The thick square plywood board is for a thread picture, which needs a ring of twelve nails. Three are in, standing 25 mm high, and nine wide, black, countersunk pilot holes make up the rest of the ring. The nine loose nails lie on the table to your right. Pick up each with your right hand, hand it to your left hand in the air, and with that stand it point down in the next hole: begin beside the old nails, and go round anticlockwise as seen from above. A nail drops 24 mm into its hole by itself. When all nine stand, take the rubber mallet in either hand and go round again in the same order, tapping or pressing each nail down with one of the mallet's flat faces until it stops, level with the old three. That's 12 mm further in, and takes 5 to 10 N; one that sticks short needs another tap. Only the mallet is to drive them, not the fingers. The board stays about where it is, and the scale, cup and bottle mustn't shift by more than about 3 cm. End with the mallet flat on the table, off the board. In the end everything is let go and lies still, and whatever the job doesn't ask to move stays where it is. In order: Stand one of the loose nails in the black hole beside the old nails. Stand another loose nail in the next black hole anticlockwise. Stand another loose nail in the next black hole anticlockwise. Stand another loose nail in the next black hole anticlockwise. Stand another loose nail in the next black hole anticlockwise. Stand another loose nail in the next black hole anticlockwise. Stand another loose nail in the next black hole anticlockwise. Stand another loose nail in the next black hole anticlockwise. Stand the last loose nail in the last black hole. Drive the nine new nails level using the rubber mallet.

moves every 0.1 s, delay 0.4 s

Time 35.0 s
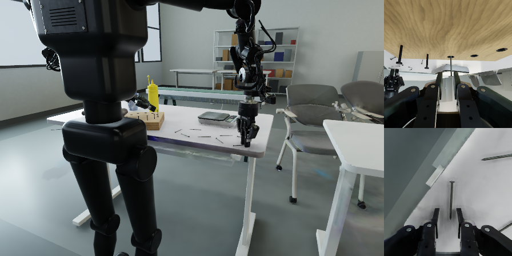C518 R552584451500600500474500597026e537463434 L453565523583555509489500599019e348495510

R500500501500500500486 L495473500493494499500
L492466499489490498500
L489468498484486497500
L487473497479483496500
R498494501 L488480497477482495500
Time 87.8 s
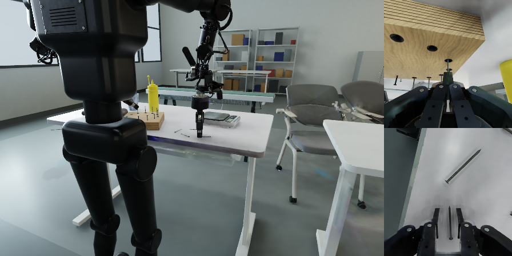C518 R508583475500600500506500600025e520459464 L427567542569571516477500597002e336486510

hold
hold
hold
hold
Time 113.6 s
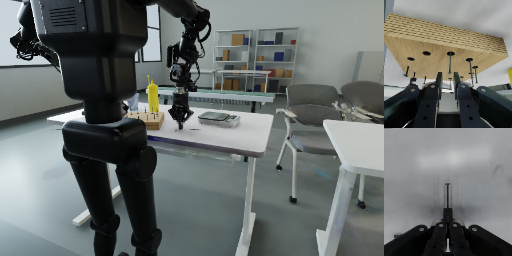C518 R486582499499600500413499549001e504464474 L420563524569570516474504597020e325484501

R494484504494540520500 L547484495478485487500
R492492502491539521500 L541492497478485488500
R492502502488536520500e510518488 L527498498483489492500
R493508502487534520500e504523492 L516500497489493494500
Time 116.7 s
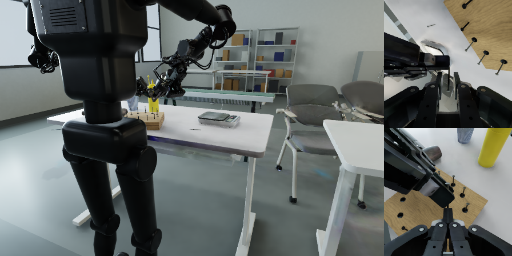C518 R452552520451564559577500564001e525474454 L450547523582556512449561560020e338500499

L500500500500500500480
L500500500500500500480
L500500500500500500491
hold
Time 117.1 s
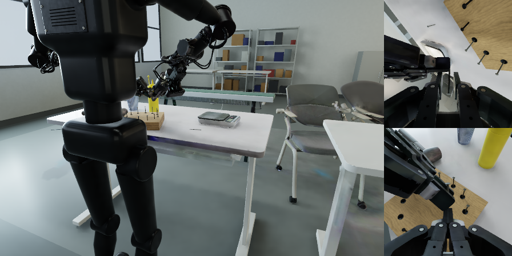C518 R451551520451564559577500564001e524473454 L450547523582556512449561560020e338500499

hold
hold
hold
hold
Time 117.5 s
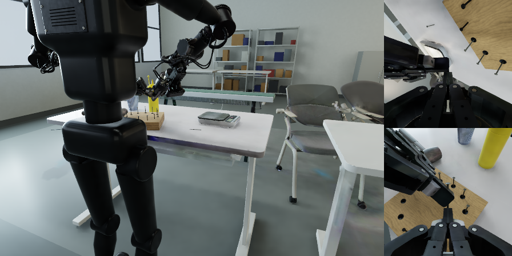C518 R451551520451564559577500564001e524473454 L450547523582557513448561560002e338500499

hold
hold
R500500500500500500526
R500500500500500500526
R500500500500500500518
L499502502
L499502501
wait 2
R503497497500499499500 L498501500
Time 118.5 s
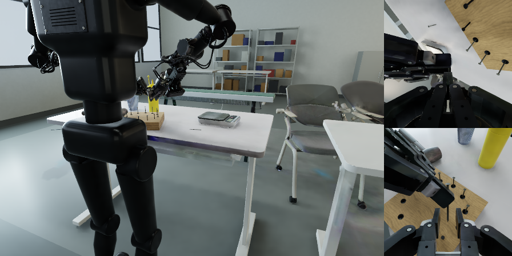C518 R451551520451564559577500564025e525473454 L450547523582556512449562560002e338500498

R506495495 L497500500501500501499
R523496488497496492500 L485500497508504504499
R536498481494492486500 L474499493513509506499
R551504481492488479500 L459502489518513510499
R559512481490485475500 L450504488523516512499
R562519484489483474500 L449511487524518513499
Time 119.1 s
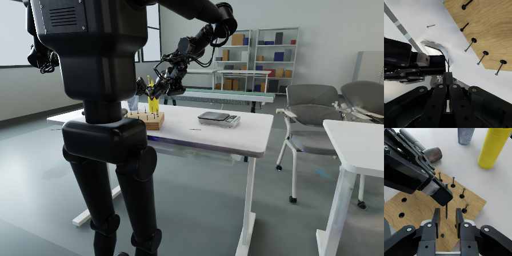C518 R453550518451566557575499566025e526470454 L449547523581557513449559562002e337498498

R561524485488482474500 L451515488523518513499
R555531485485480475500 L462523490519516511499
R549536486483478476500 L472529492515514510499
R536536491484480480500 L484530496509509506499
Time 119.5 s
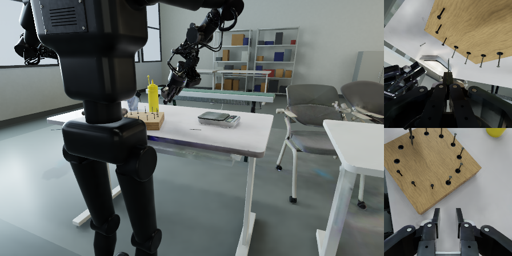C518 R473554509465585538559489580025e528458454 L434548518576563514458531585002e327489498

R523535494486483484500 L492527498504504503499
R509526497492490492500 L498519498
R501516498497496497500 L501511498
R501508498 L501504499
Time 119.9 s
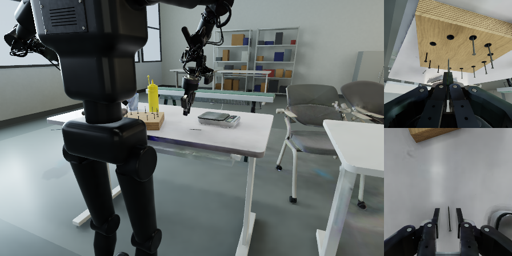C518 R493565502487598513533492594025e522454462 L421556515570570516474503597002e321482498

R500503498
R501501498
hold
hold
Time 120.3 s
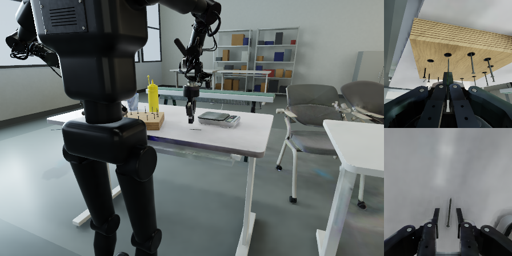C518 R498576501500600500517500599025e512460470 L419564515568571516478499597002e322485497

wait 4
R500504500 L500502500
R500506500 L500503500
R499505500 L500503500
R499505500 L500502500
R500507501 L500503500
R499506501 L500503500
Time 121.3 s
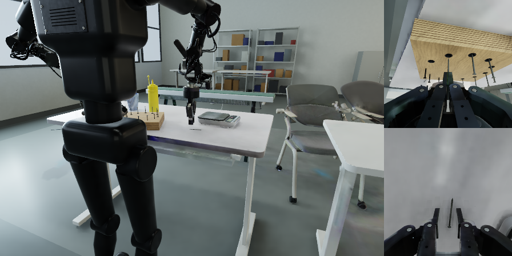C518 R499577501500600499517500599025e512461470 L419565514569571516478499598002e323485497

R499506500 L500503500
R499506500 L500503501
R499505500 L500502501
R499505501 L500502500
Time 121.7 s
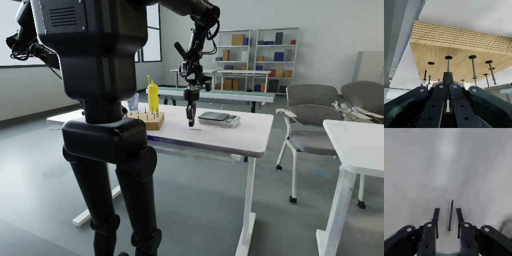C518 R499579501501600500517500599025e511463470 L419566514569571516478499598002e323486497

R499507501 L500503500
R499505500 L500503500
R499505499 L500503500
R499505501 L500504500
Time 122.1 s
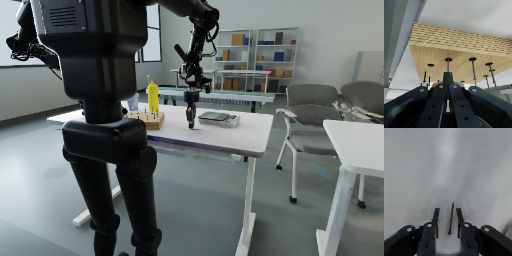C518 R499581501500600500517500599025e511465470 L419567514569571516478499598002e323486497

R499504500 L499503500
R499503500
R499502500
hold
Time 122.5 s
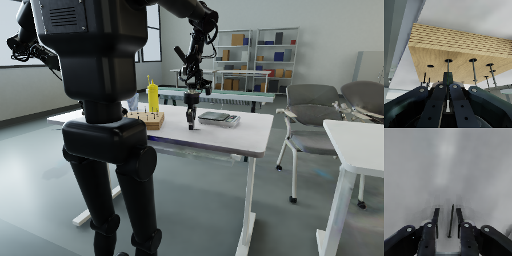C518 R499584501501600500517500599025e510467470 L419567514569571516478499597002e323487497

hold
hold
R499500501500500500475 L499501500500500500519
R499500501500500500475 L500501500500500500519
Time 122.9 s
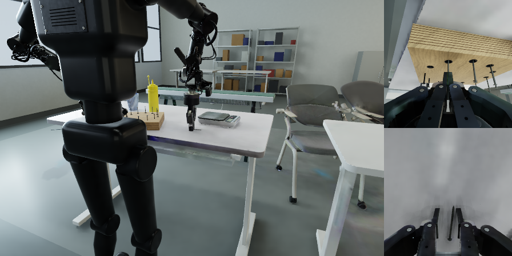C518 R499585501500600500517500599025e510468470 L419568514569571516478499597002e324487497

R499500500500500500486 L500500500500500500514
hold
hold
hold
hold
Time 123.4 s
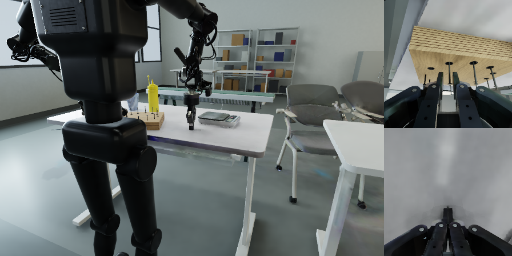C518 R499585501501600500517500599002e509468470 L419568514569571516478500598018e324487497

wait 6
R499496500 L503492502
R499493500 L506485502499499500500
R498478501501495499500 L514474506495495497500
R497466502502490498499 L522467507491492495500
R492460501503478495500 L532465511487488492500
R488460500503470492500 L539468511483484489500
